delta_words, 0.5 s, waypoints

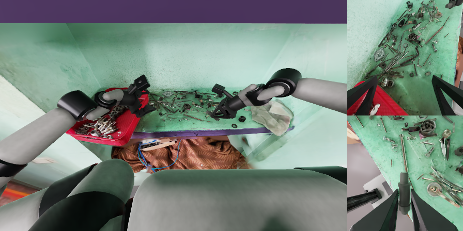R 193 364 356, -53 82 21, 52 12 85, 20. L -101 306 385, 65 53 54, 41 35 -84, 89. Base. Camera 432, 1 72 69, 100 -1 0

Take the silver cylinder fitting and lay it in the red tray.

R left 99 up 28 away 27 tipaway 5 cw 13 tipleft 29 close 11 L right 78 down 7 near 4 tipaway 26 cw 16
